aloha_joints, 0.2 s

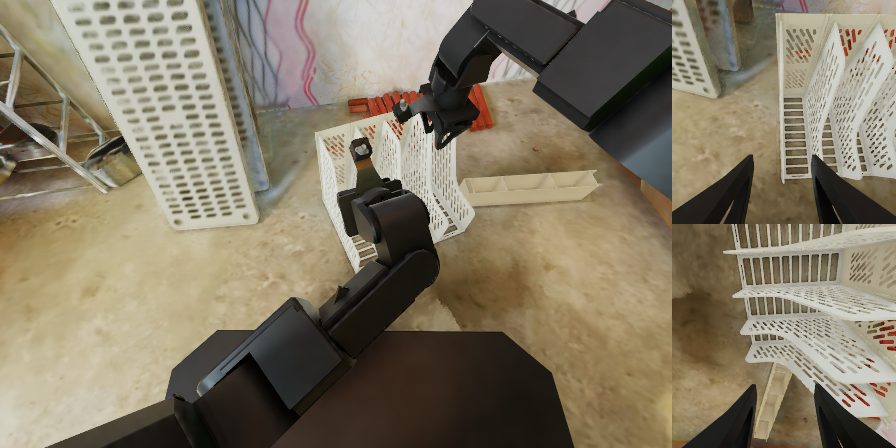R joints -67 15 63 -42 -7 85 37, 662 -160 325, 0 -1 -100, 94 34 0, 44. L joints 13 10 -48 86 -26 66 -77, 519 0 318, 67 24 -70, 34 -94 1, 44. Torso joints 320. Base. Camera 219 28 771, 48 2 -88, 1 -100 -2
[0.231, 0.180, -0.835, 1.506, -0.458, 1.153, -1.335, 0.44, -1.165, 0.255, 1.103, -0.725, -0.125, 1.484, 0.652, 0.44, 0.320, 0.000, 0.000, 0.000]

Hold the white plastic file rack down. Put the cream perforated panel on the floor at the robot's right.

[0.231, 0.180, -0.835, 1.506, -0.458, 1.153, -1.335, 0.45, -1.164, 0.255, 1.103, -0.725, -0.125, 1.484, 0.652, 0.44, 0.320, 0.009, 0.002, 0.002]
